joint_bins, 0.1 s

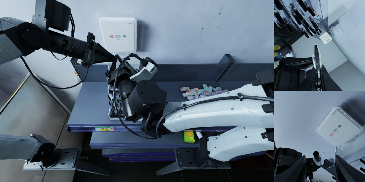R joints 74 86 42 64 59 35, 238 9 327, 95 24 19, 29 -55 -78, 47. L joints -27 78 77 -41 48 -107, 256 42 324, 12 -89 -44, 79 -18 58, 7. Camera -78 -39 576, 61 0 -79, -1 -100 0

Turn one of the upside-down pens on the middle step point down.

128 128 129 128 128 128 124 128 128 128 128 128 128 8
